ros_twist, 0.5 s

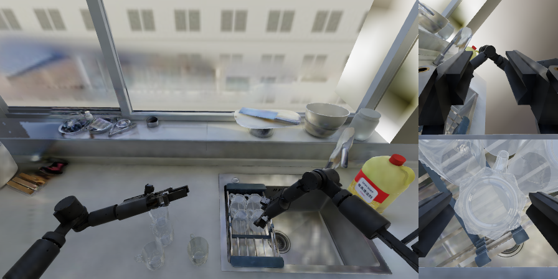R 581 -226 -4, 19 29 -94, 84 -55 0, 72. L 506 78 275, 18 -96 23, -76 1 65, 33. Base. Camera 116 0 805, 78 -1 -63, 0 -100 0

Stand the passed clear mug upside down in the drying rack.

right_twist: {linear: {x: -0.004, y: -0.026, z: 0.200}, angular: {x: 0.00, y: 0.00, z: -0.01}}
right_gripper: {position: 0.078}
left_twist: {linear: {x: 0.000, y: 0.001, z: 0.000}, angular: {x: 0.00, y: 0.00, z: 0.00}}
left_gripper: {position: 0.035}
cmd_vel: {linear: {x: 0.000, y: 0.000}, angular: {z: 0.000}}
